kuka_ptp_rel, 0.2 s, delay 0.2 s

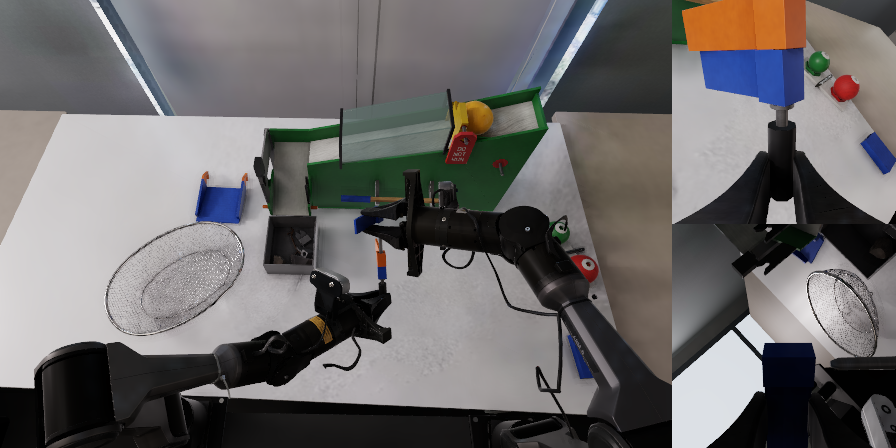R joints 19 83 -63 74 55 35, 303 -24 308, 26 88 -40, -69 -12 -72, 23. L joints -67 87 -32 -22 -30 -26, 215 -50 176, 57 -72 -39, -49 -68 54, 14. Camera 3 0 875, 46 5 -89, 6 -100 -2

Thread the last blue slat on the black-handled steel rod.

R: PTP_REL {A1 -0.14, A2 0.09, A3 -0.02, A4 0.00, A5 0.11, A6 -0.06}
R: GRIP(12.2)
L: GRIP(0.0)
